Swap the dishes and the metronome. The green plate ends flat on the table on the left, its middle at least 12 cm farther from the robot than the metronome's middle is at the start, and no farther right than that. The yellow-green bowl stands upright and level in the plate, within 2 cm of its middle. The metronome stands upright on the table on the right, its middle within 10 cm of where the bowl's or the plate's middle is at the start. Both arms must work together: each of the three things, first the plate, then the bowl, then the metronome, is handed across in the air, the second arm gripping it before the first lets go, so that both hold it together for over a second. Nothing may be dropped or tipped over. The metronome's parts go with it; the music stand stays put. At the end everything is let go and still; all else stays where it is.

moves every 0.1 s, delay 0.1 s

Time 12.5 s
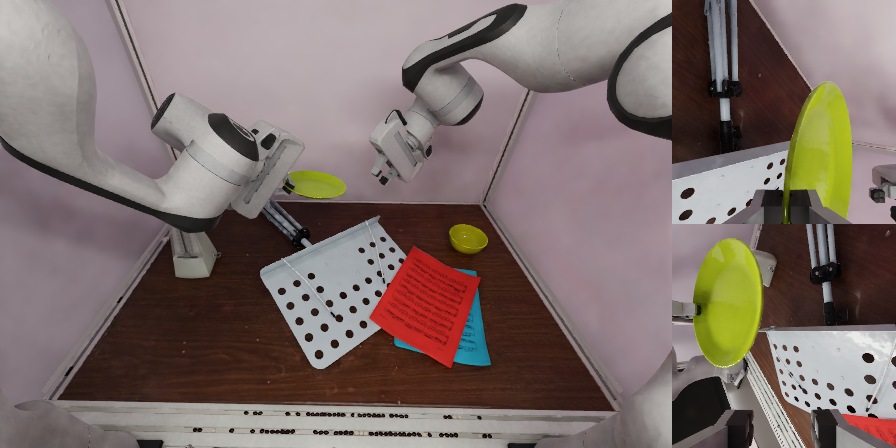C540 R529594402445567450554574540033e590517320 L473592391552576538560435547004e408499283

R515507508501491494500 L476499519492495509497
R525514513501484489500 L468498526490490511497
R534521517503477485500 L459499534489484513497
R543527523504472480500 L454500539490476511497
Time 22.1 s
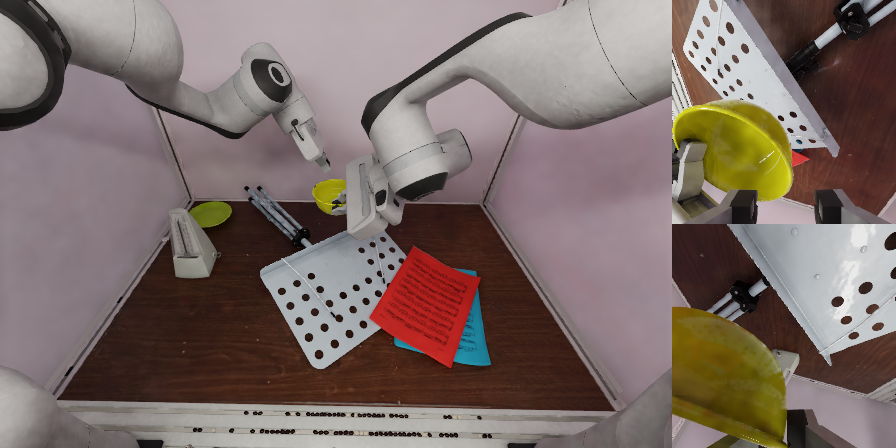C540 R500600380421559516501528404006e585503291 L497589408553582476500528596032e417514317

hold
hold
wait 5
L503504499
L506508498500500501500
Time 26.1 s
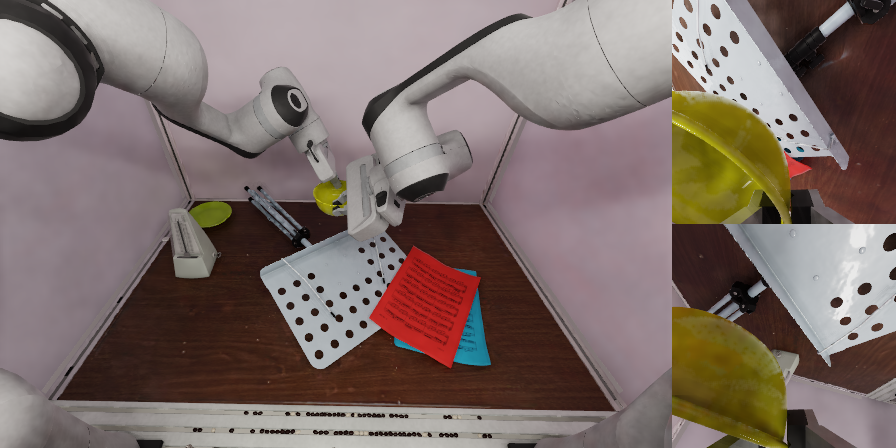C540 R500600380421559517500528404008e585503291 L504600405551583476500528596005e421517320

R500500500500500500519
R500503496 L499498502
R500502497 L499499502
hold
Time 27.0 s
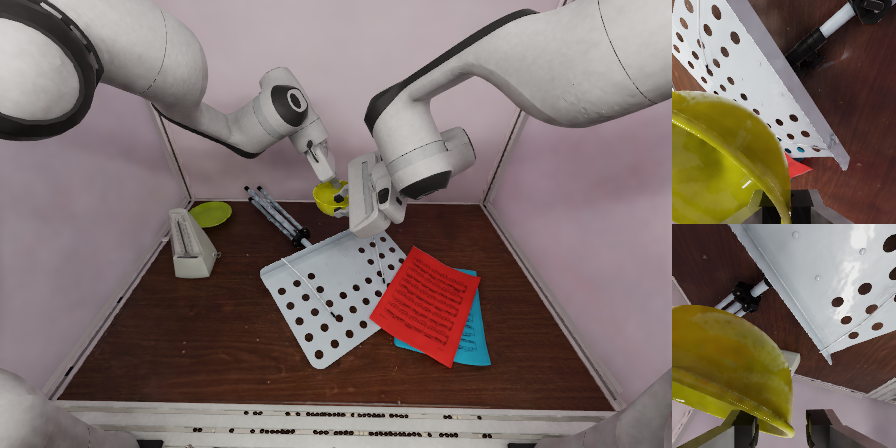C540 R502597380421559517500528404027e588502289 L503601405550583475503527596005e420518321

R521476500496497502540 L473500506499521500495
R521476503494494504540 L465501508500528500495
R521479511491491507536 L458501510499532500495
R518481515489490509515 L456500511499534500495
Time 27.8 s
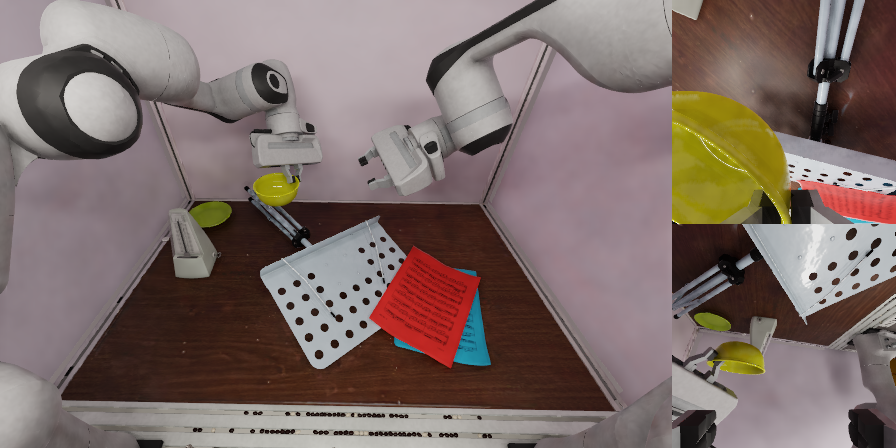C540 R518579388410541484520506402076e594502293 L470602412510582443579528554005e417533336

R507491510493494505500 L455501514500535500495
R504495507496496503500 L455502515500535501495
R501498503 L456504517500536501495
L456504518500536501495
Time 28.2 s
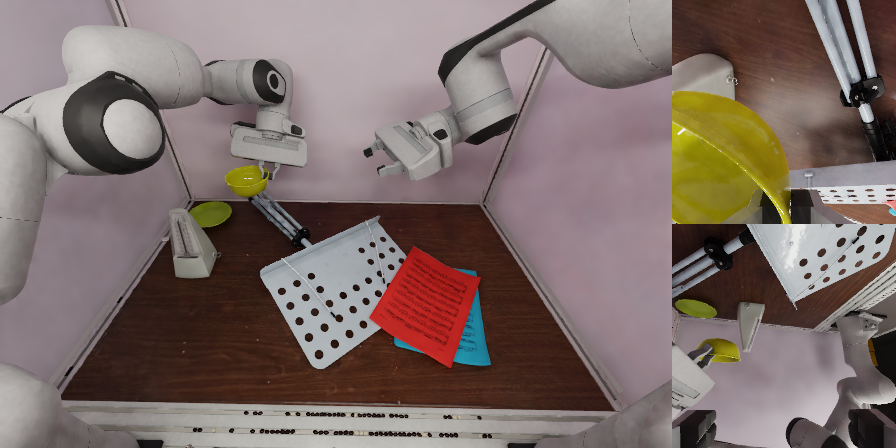C540 R520576391409534476526500403076e593504299 L451603419481581445596526505005e418539340

L455504520501536501495
L454505521501536501495
L454505520501535501495
L453506520501535501495
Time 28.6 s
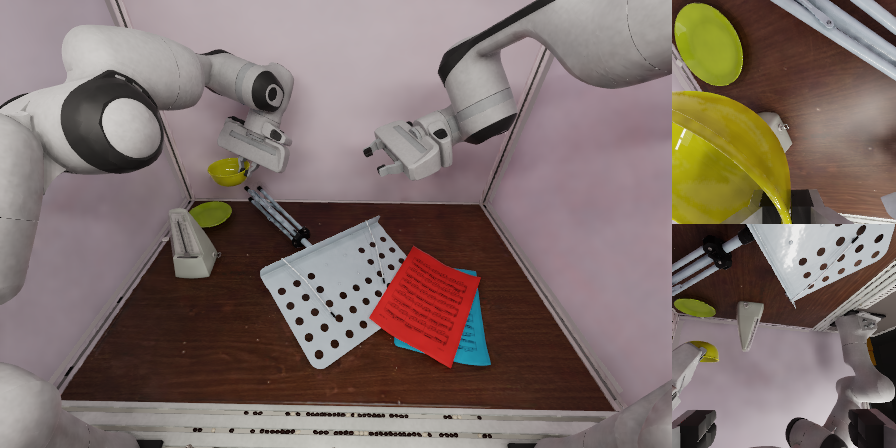C540 R520576391409534476526500403076e593504300 L435605427458582460588526461005e417538339

L454507519501535501496
L455507518501535501496
L457515516501528501496
L457522514501521500496
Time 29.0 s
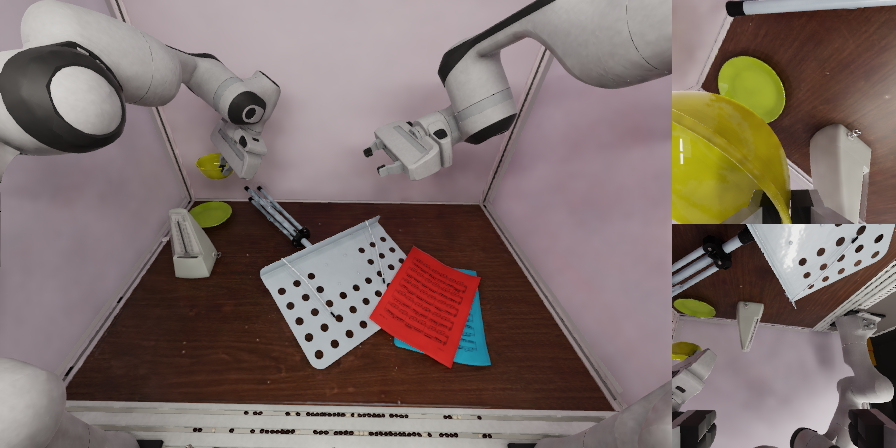C540 R520576391409534476526500403076e593504300 L414609437443582489554527420005e410529335

L459535511500513500496
L462542508501506500496
L469549506
L474551506
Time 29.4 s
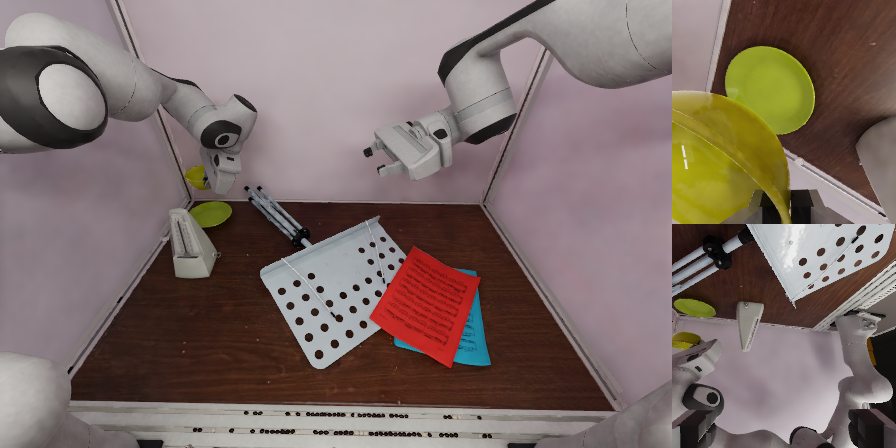C540 R520577391409534476526500403076e593504300 L399624440443582496545526415005e404530336

L484552505
L491552504
L497545503
L499537502
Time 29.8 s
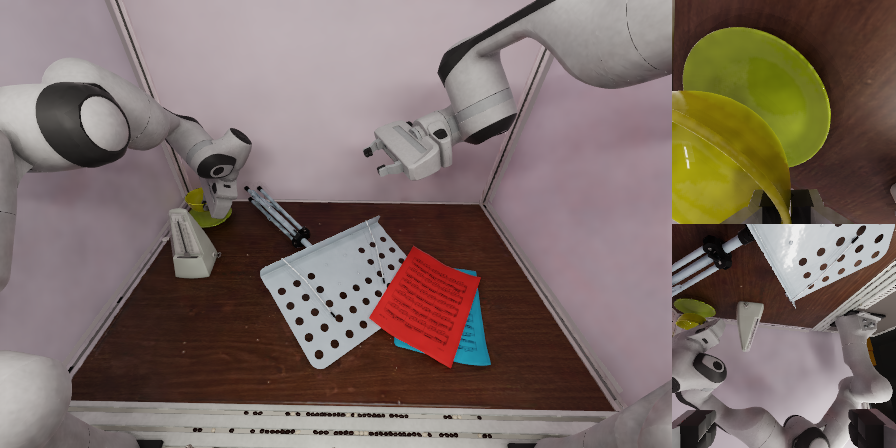C540 R520576391409534476526500403076e593504300 L393649441443582496545526414005e402541343

L500522502
L500514502
L499506502
L499503502
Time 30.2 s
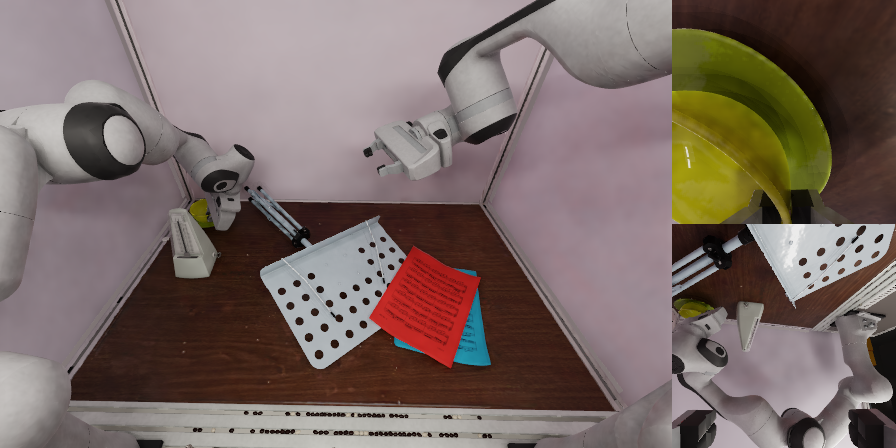C540 R520576391409534476526500403076e593504300 L393656441443582496544527414005e402546346

L500502501
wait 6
L500501500500501500524
L500501500500501500524
L499501500500500500520
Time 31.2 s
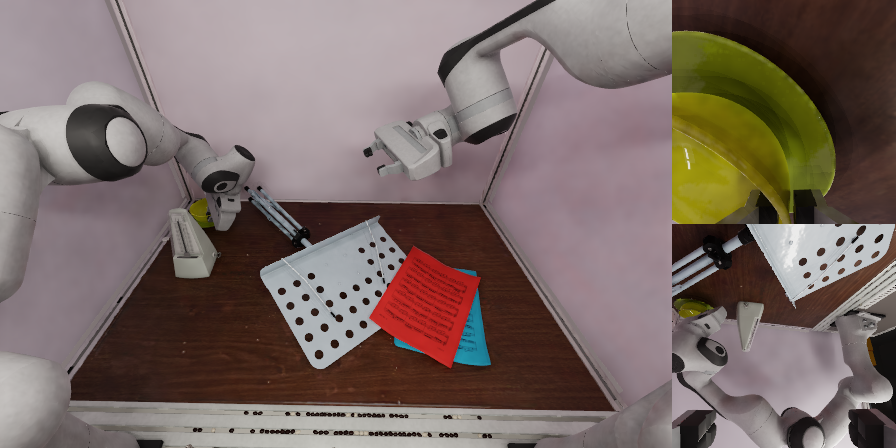C540 R520576391409534476526500403076e593504300 L393657442443582497544527414018e403547346

L499498500
L500497500
hold
hold
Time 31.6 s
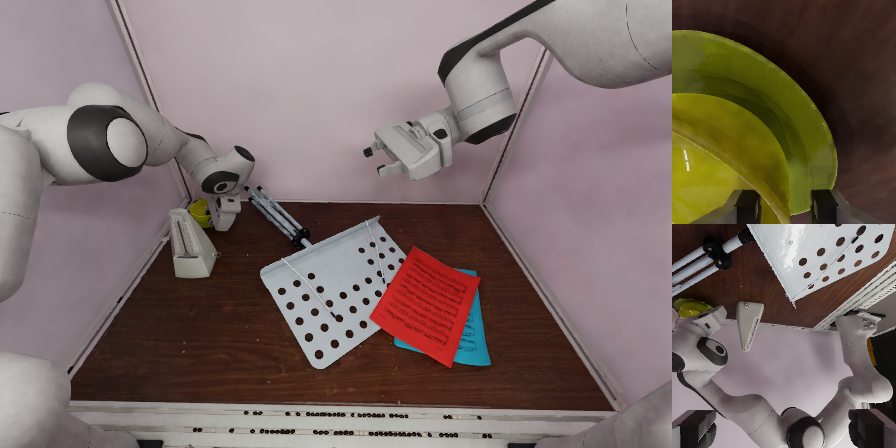C540 R520577391409534476526500403076e593504300 L393657442443582497544527414027e403547346

hold
L501495500
L503490500
L505476497500497499500
L507467494501494498500
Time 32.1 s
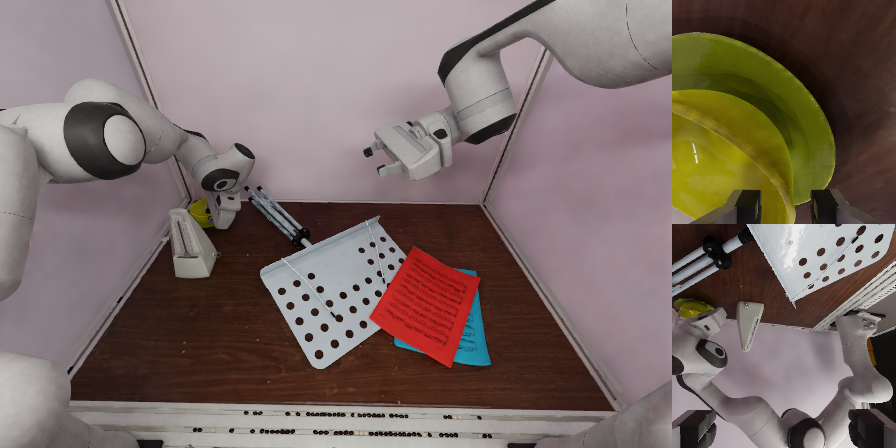C540 R520577391409534476526500403076e593504300 L394652441443582496545527415027e402543344

L506455487502487494540
L504451480503482491540
L500447474504476488536
L500446472505472487515
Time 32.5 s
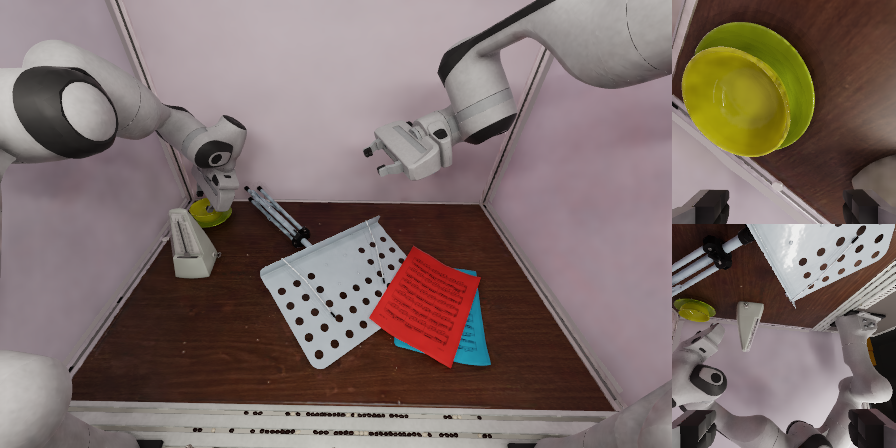C540 R520577391409534476526500403076e593504300 L395631434455588487569525432073e401530336

L502450468505472487505
L502453467505472487500
L504466458505473487500
L504476452505475488500
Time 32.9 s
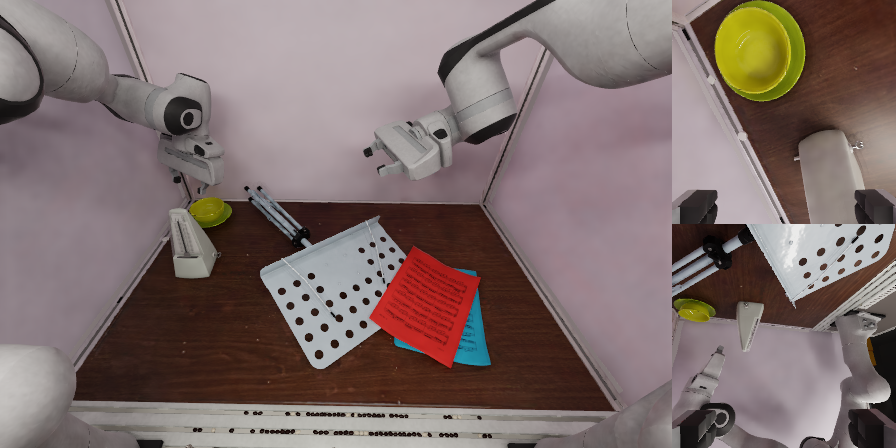C540 R520577391409534476526500403076e593504300 L395611420481596479594512469076e397515320

L506491450505479490500
L508498453505482491500
L506502467503487494500
L503501479502492497500
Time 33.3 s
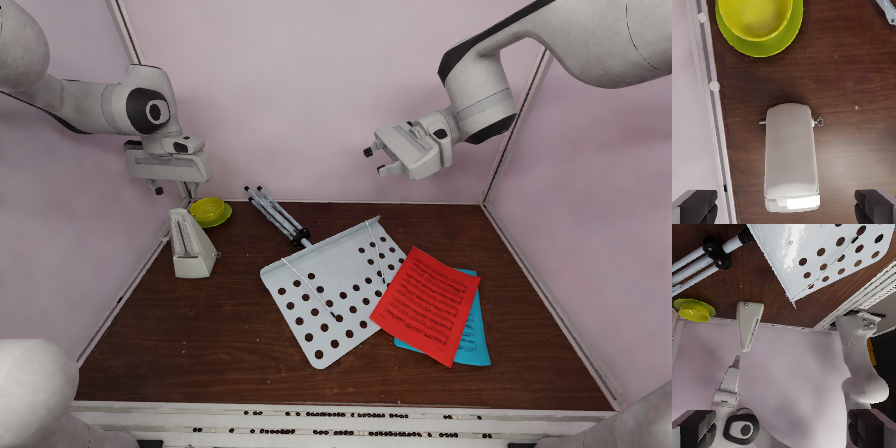C540 R520577391409534476526500403076e593504300 L397608401498598482600501496076e398505305

L502500494501497499500
hold
hold
hold
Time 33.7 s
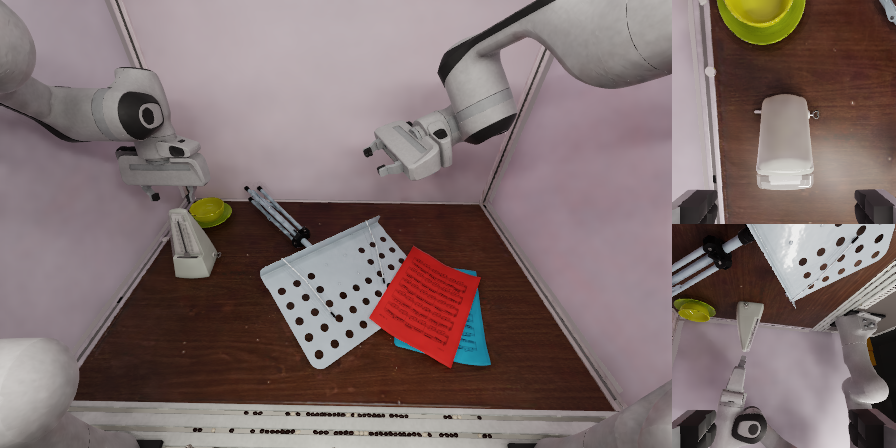C540 R520577391409534476526500403076e593504300 L398608399499598482600500499076e398504301

hold
L500506500
L500511499
L499522496
L499528495500499500500
L499528496
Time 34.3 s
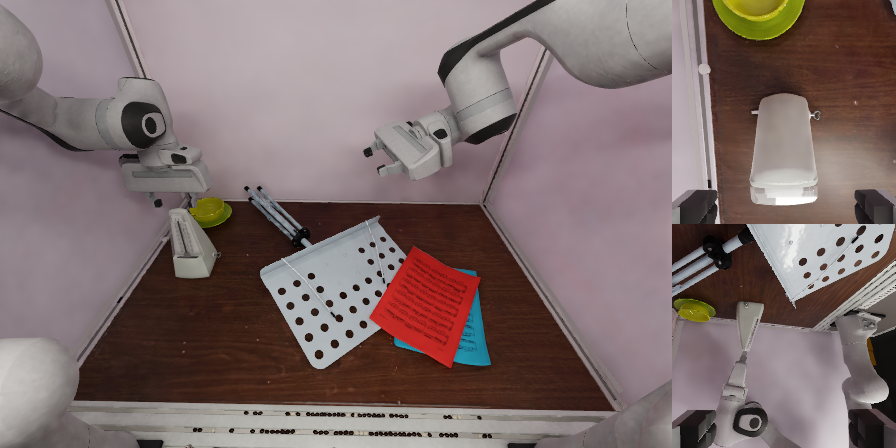C540 R520577391409534476526500403076e593504300 L398616398500598482600500500076e398505303

L499524498
L499514499
L499508499
L499502501501500500460
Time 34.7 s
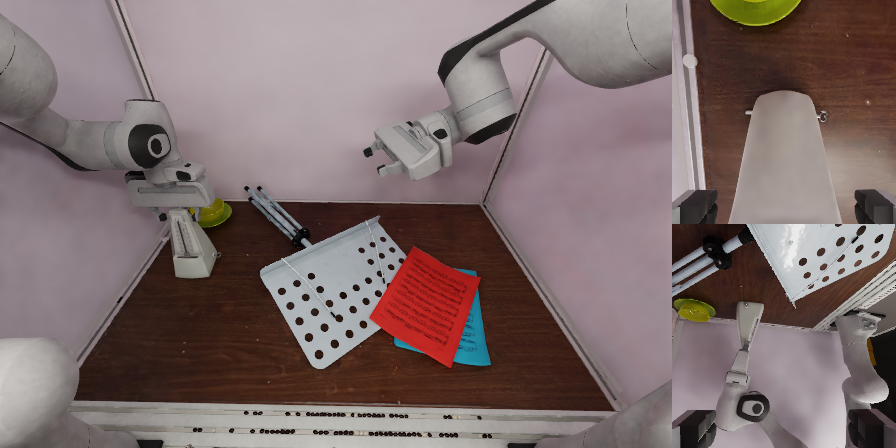C540 R520577391409534476526500403076e593504300 L398623397500598482600500500076e397506307

L499501501500500500460
L500501500500500500460
L500501499500500500460
L500501499500500500460
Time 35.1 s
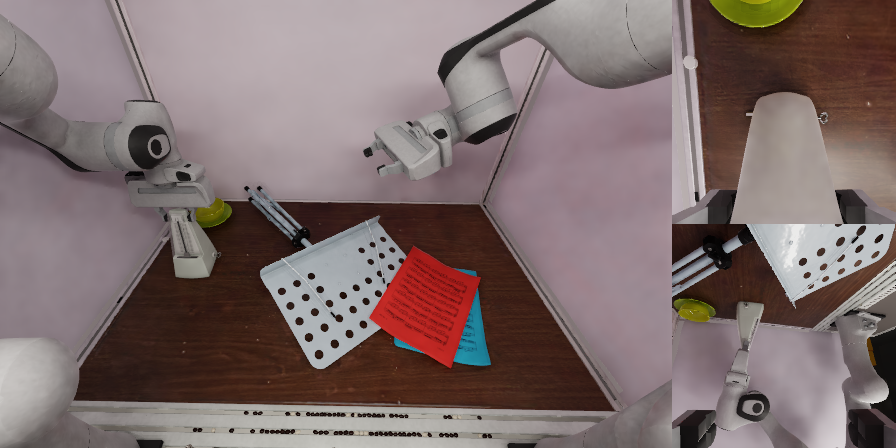C540 R520577391409534476526500403076e593504300 L398623397500599483600500500052e397506307

L500501499500500500460
hold
hold
hold
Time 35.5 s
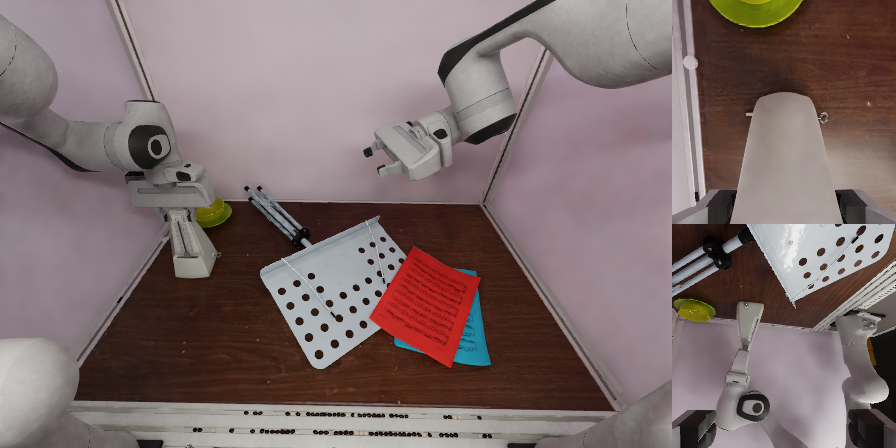C540 R520577391409534476526500403076e593504300 L398623397500599483600500500052e397506306

hold
L500496499
L500492499
L503476499
L505462500
L509446500
L512442499
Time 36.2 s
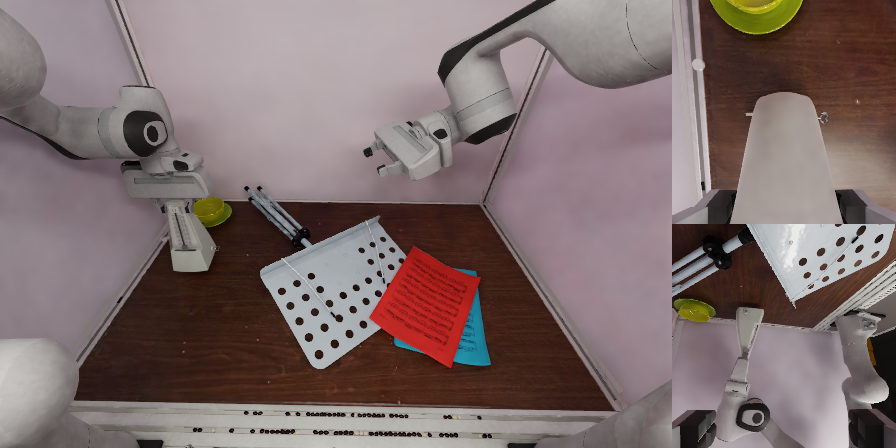C540 R520577391409534476526500403076e593504300 L400611397500599483600500500052e399503300

L517441499500497500490
L522443498499495500490
L532451497499488500490
L540458497500482501490
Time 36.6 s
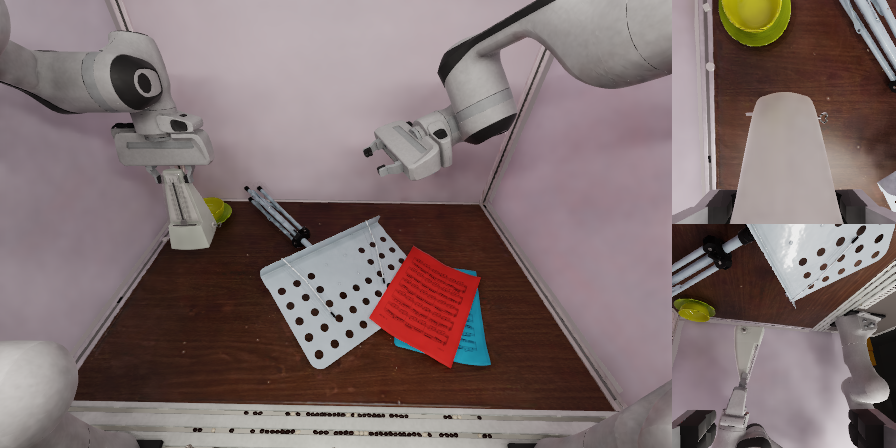C540 R520577391409534476526500403076e593504300 L409588396502598482599499510052e402500291

L549468495500476501490
L554473494500472500490
L556482495500471500490
L557486495500470500490
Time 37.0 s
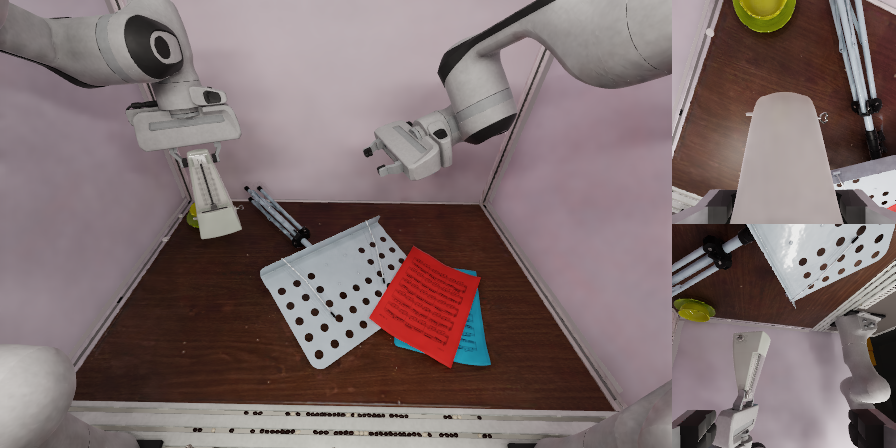C540 R520577391409534476526500403076e593504300 L431578394509598484588500548052e406500287

L558493495500469500490
L558496495501469500490
L558498495501470501490
L559499495501470501490
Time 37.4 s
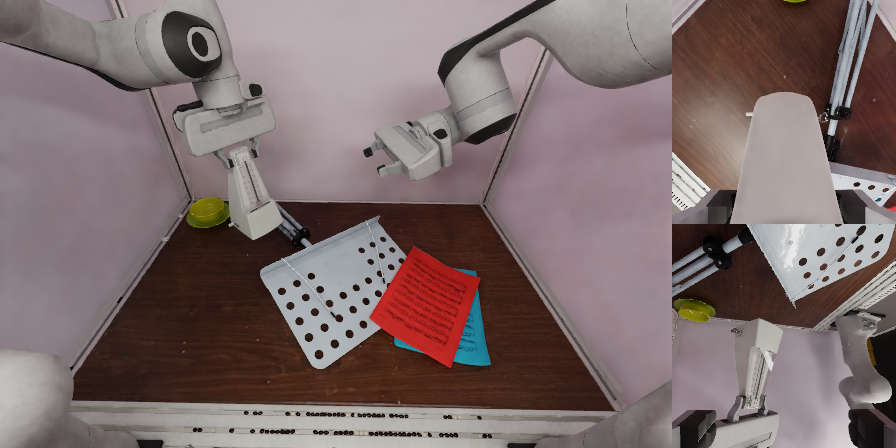C540 R520577391409534476526500403076e593504300 L453577391514598489561500579052e408500286

L559498496500469500490
L558497497500469500490
L558497497501469500490
L558497497501469501490
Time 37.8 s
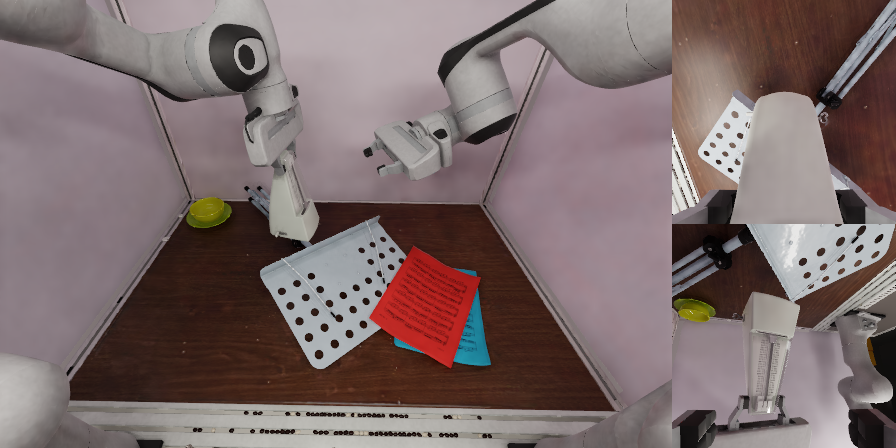C540 R520577391409534476526500403076e593504300 L478577388517598496518501598052e411501288

L552498497501473501490
L545497499501477501490
L529496501501484500490
L519496501501490500490
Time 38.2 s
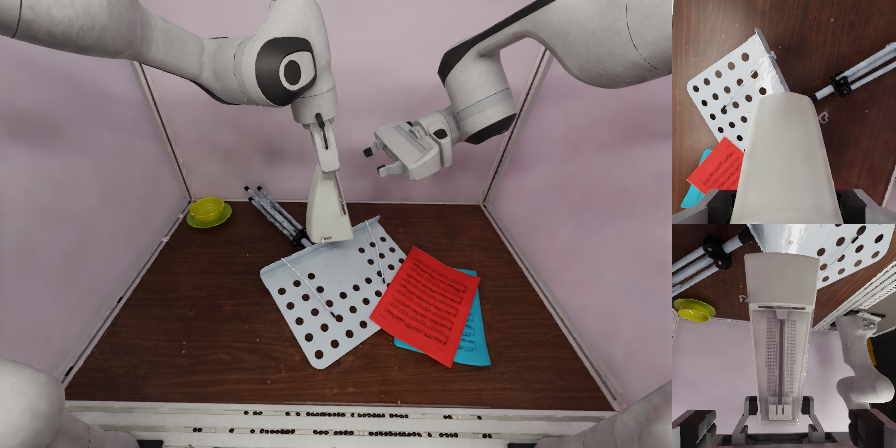C540 R520577391409534476526500403076e593504300 L499578386517598503481501598052e415502294

L506496502501495500490
L502496502
L500496501
L500496501
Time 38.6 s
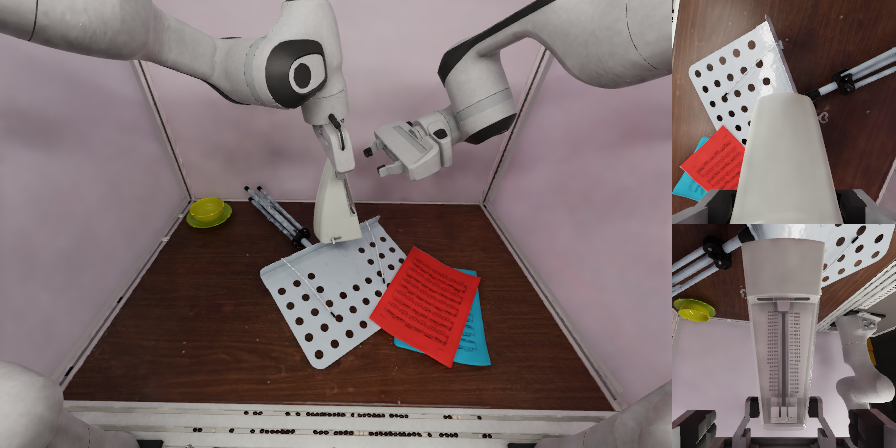C540 R520577391409534476526500403076e593504300 L502578386517598504474500597052e416503296

L500496501
L500496501
L500496500
L500498500
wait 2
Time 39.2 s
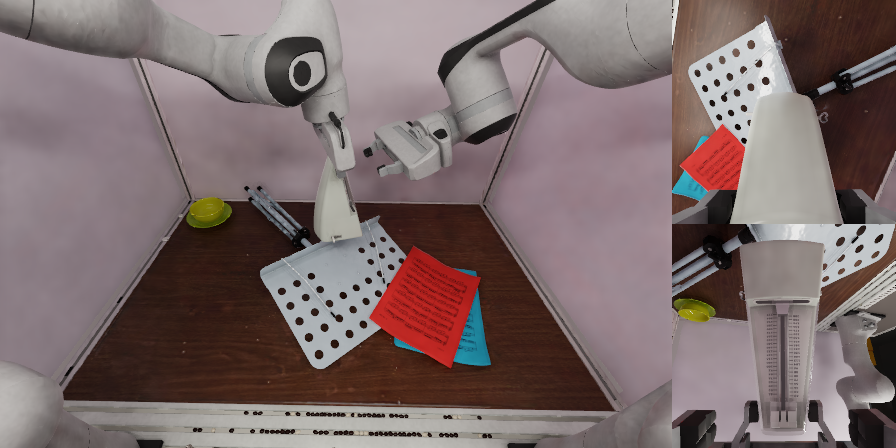C540 R520577391409534476526500403076e592504300 L502577386517598505474500597052e416503295

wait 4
R495502498
R489504497
R477508493
R470511491
R468513491
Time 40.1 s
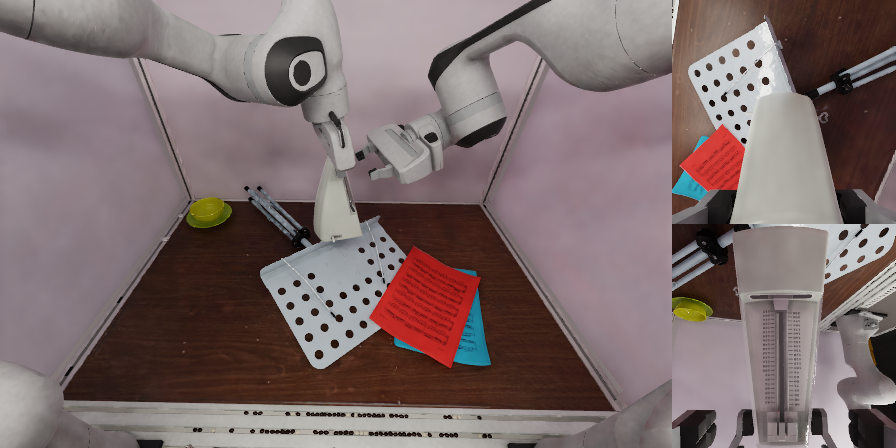C540 R514579389409534476526500403076e591505300 L502577386517598505474500597052e416503295

R471512493
R478509495
R481506496
R488503498
